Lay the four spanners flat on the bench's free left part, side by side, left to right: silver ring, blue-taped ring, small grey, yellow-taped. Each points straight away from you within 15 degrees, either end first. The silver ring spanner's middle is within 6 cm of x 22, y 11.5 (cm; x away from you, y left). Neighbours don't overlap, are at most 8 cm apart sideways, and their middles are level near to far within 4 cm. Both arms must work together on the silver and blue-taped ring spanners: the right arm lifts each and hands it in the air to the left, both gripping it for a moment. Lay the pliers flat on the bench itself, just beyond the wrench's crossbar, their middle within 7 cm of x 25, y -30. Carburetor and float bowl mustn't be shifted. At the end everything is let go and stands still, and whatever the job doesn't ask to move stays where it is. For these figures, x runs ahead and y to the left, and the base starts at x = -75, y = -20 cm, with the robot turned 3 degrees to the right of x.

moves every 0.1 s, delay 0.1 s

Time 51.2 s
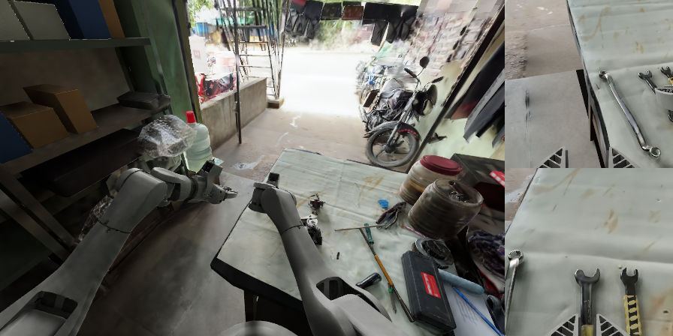C537 R525660401524570567595499468009e527593264 L479634386545565561580500441028e404588263 E500536

hold
R500500500500500500514
R500500499500500500512
R502492498500501500511
R505483497
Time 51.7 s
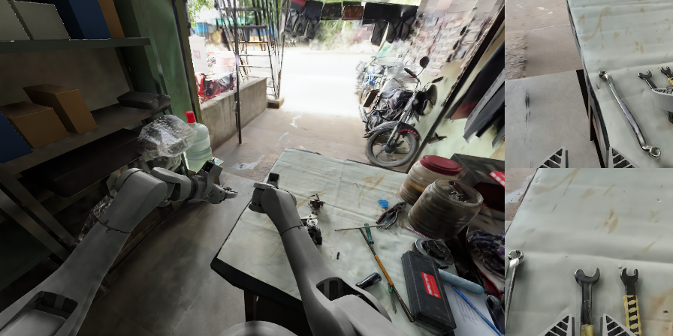C536 R524660401524570567595499468019e526593264 L479634386545565561580500441028e404588263 E500536

R515469491500504500500
R523459486500506500500
R539464483500508501506
R552475481499509501506
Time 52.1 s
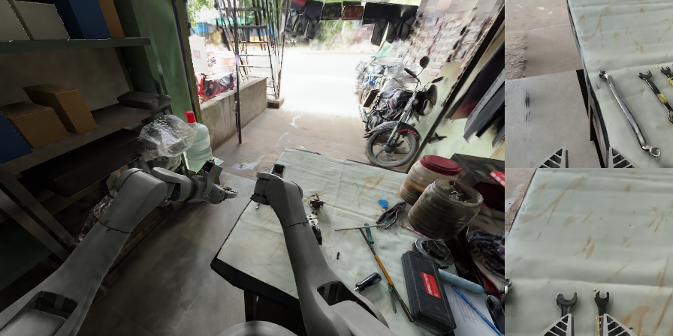C537 R531646398528569567593499463021e525593262 L479634386545565561580500441028e404588263 E500536

R563489481499510500510e499502494
R564497482499509500507e501503494
R564502482499509501510
R566502483500509500507
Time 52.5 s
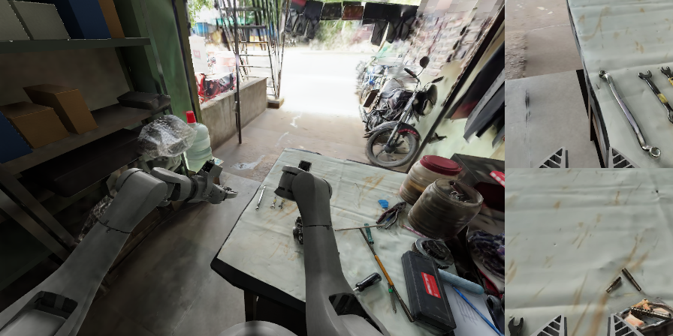C537 R556641391536570562587499451032e525594260 L479634386545565561580500441028e404588263 E500536

R566502483500509500510
R566502483499508500507e509503504
R565501484500508500509e509502508
R564499485500509500507
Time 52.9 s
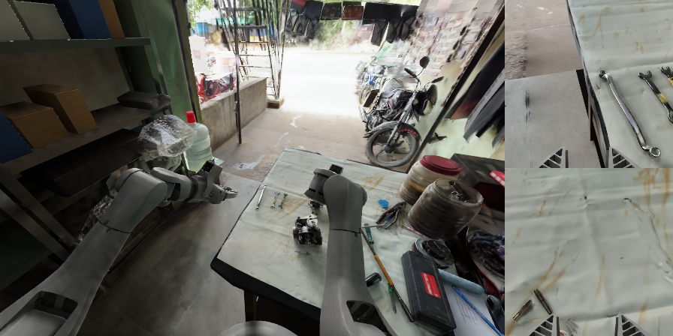C537 R582642385543570557580499440043e530597261 L479634386545565561580500441028e404588262 E500536

R566498485500509500510
R566497486500509500507
R565497487501509500509
R565497487501509500507
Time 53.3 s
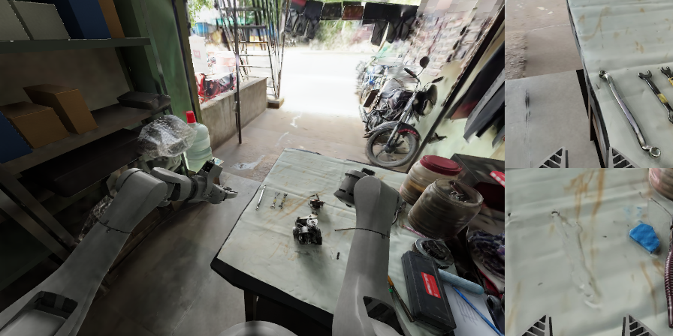C537 R609643378550570551572499430054e536598265 L479634386545565561580500441028e404588262 E500536

R565498487500509500510
R564499487500508501507
R550510491501506501507
R537520494500505500500e515502502
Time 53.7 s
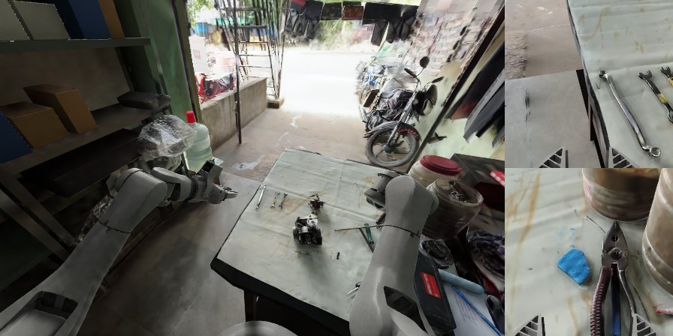C537 R634643372556570544563499422065e545598270 L479634386545565561580500441028e404588262 E500536

R520527496e507503497
R510527496
R504517497
R503507497
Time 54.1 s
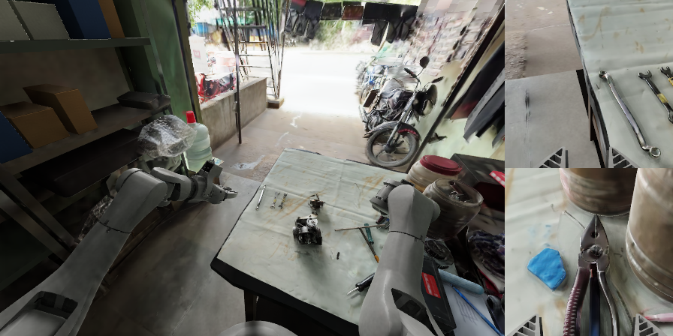C537 R641652372557570543561499420067e549599269 L479634386545565561580500441028e404588262 E500536

R502500499
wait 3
R511503506
R521506514
R526504518
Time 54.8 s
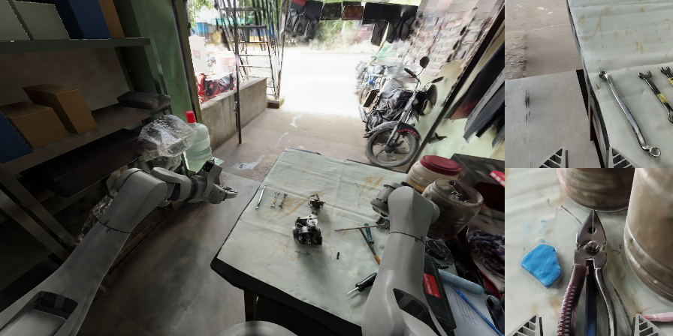C537 R643655373557570542561499421067e551599270 L479634386545565561580500441028e404588262 E500536

R526502518
R517506511
R507509505
R500509501
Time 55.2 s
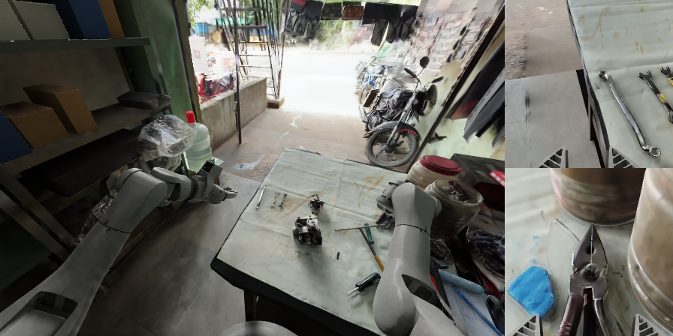C537 R650657378557570542560499420067e557597275 L479634386545565561580500441028e404588262 E500536

R498507499
R497505499
R497504499
R497503500
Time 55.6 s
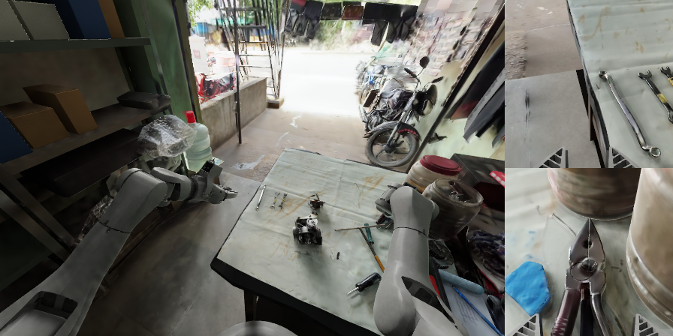C537 R651660377558570542560499420067e557598274 L479634386545565561580500441028e404588262 E500536

R497501501
R498500502501500500460
R498500502501500500460
R499500501500500500460
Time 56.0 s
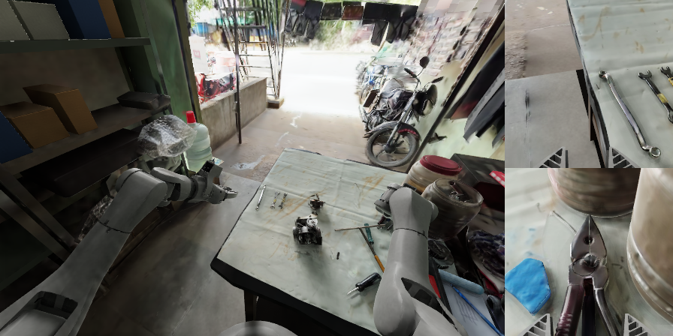C537 R650660377558570542560499420051e557598273 L479634386545565561580500441028e404588262 E500536

R498500501500500500460
R498500501500500500460
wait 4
R499488501
R498477501
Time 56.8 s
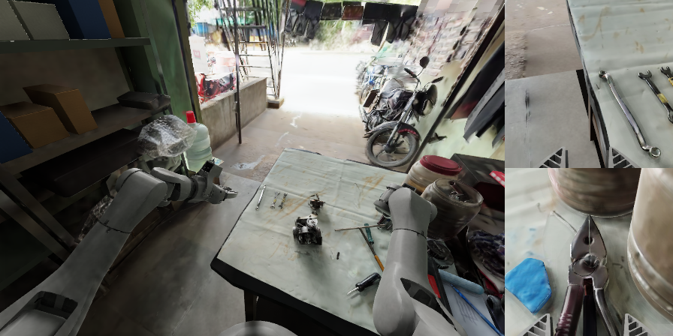C536 R650660377558570542560499420051e556598274 L479634386545565561580500441028e404588262 E500536

R483469505501501500490
R468470506501502500490
R449482510501502500490
R443492510
